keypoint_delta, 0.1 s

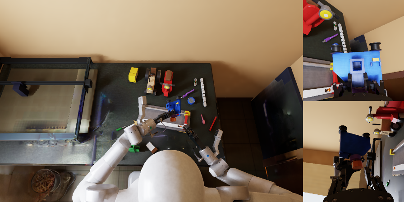R 184 1019 315, -60 -20 77, -7 98 20, 39. L 102 997 398, 74 33 58, 51 -84 -17, 24. Camera 1191, 0 91 42, 100 0 0

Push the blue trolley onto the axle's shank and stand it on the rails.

R529470504487527503503518500 L501485506476552499496508492
